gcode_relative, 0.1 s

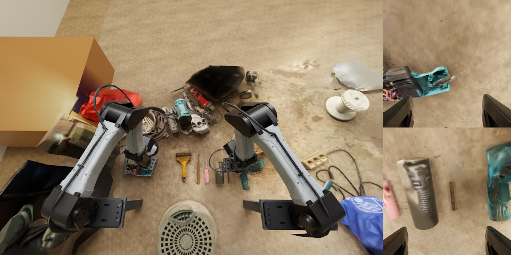R 185 -208 155, 1 0 -100, -9 -100 0, 69. L 203 243 121, -1 1 -100, -26 -97 0, 59. Camera 55 2 1059, 37 1 -93, 1 -100 0

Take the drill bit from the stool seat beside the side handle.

T1 G91 G1 X0.8 Y-0.5 Z0.7 A-0.3 B0.4 C-0.2 S70.0
T2 G91 G1 X0.0 Y0.0 Z0.0 A0.0 B0.0 C0.0 S60.4
